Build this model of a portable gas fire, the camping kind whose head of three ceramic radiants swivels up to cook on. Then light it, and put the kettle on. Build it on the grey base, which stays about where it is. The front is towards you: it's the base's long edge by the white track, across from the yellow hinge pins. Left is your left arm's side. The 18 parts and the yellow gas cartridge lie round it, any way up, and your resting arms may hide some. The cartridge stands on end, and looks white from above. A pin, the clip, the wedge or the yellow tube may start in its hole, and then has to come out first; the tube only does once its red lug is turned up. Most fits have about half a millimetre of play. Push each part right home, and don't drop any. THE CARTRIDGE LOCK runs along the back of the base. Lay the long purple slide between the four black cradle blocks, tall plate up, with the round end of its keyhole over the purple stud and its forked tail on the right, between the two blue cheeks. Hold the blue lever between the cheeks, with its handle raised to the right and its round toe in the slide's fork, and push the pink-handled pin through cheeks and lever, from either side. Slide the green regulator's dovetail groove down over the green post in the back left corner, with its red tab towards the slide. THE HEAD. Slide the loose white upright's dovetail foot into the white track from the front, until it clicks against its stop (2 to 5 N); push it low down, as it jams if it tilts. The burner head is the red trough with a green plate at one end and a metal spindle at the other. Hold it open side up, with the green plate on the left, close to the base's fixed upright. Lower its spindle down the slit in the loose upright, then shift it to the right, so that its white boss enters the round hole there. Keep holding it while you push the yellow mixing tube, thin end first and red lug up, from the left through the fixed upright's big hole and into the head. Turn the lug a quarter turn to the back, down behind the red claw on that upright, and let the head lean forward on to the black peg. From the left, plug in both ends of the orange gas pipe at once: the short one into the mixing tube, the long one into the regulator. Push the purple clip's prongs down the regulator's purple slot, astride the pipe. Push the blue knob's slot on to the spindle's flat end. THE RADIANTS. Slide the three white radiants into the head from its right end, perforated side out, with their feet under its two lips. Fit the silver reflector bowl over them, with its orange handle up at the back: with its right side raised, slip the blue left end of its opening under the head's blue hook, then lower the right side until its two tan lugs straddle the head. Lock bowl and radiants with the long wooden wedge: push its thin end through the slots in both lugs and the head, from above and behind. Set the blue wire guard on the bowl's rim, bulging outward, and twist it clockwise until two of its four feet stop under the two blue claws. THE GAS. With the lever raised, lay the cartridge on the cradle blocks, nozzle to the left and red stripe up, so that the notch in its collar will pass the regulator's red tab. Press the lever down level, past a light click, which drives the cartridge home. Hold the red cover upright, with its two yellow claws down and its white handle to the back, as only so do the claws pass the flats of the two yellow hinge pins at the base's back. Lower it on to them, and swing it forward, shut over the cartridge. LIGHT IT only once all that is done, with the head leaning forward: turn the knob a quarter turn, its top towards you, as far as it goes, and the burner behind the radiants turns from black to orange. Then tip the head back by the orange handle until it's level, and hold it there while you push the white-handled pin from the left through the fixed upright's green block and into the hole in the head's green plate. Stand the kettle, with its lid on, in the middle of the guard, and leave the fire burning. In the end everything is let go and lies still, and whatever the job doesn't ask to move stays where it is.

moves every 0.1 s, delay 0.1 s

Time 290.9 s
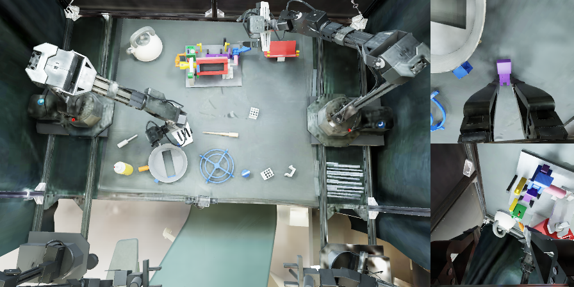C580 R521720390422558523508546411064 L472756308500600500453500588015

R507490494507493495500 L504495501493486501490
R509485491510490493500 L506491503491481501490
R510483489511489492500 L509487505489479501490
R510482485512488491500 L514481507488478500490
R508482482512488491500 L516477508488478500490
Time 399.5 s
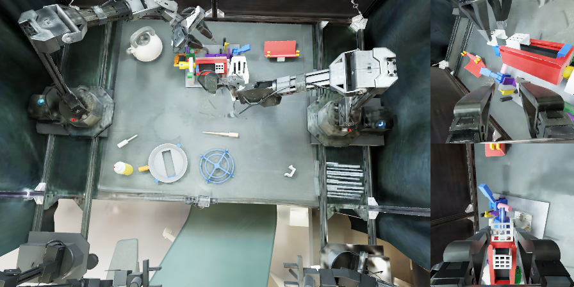C580 R520729360495570571502571430031 L499722378574561472433563460029

L501510506
L502509505
L502508505
L502508504
L501507504
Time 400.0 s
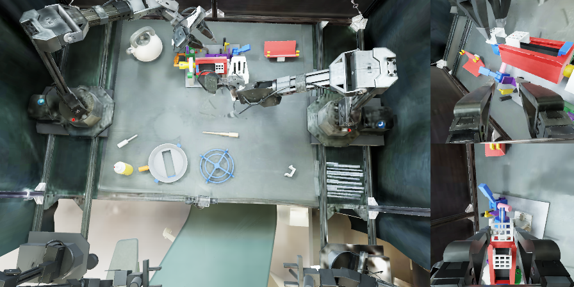C580 R520729360495570571502571430031 L499723378573562472433562460029

L500504503
L500502502
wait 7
R499500500
R497500500
R495500500
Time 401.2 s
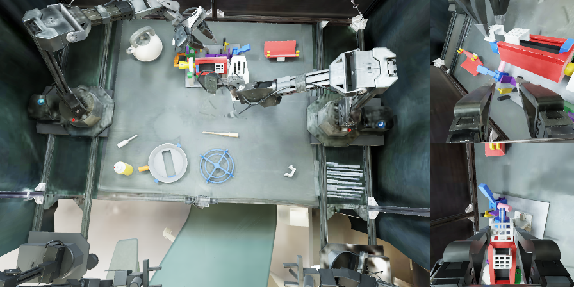C580 R519729360494570571502571430031 L499725379573562472432561459029

R494501500
R494501501
R494502500
R494502500
R496502501
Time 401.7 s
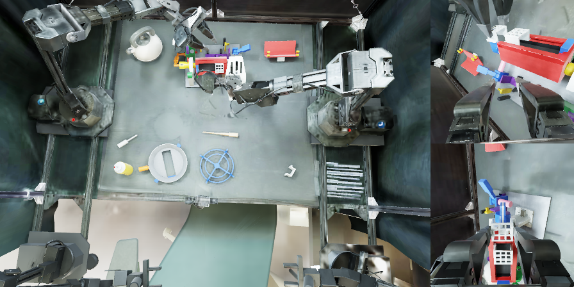C580 R517729361494570571501571430031 L499725379573562472432561459029

R497501500
hold
hold
hold
hold
hold
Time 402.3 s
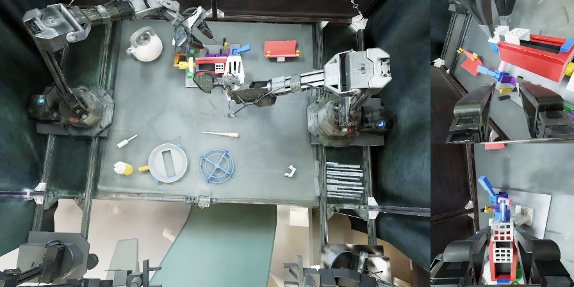C580 R516729361494570571501571430031 L499725379573562472432561459029

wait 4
R500501500
R498501500
R497500500
R496500500
R496500500
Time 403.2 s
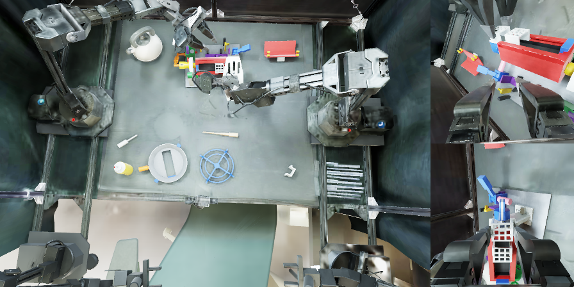C580 R515729361495570571502571430031 L499725379573562472432561459029

R495501500
R495501500500501500490
R493500500
R492500499
R494500499
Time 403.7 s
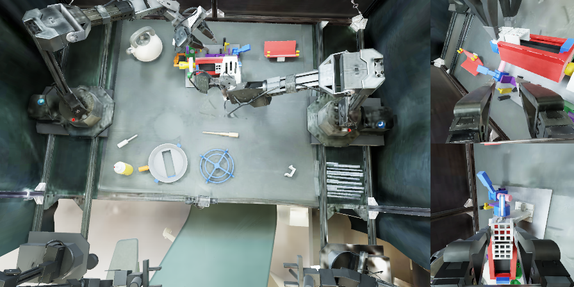C580 R513729361495570571501571430031 L499725379573562472432561459029

R494500500
R493500500
R492500500
R492500499
R492500499
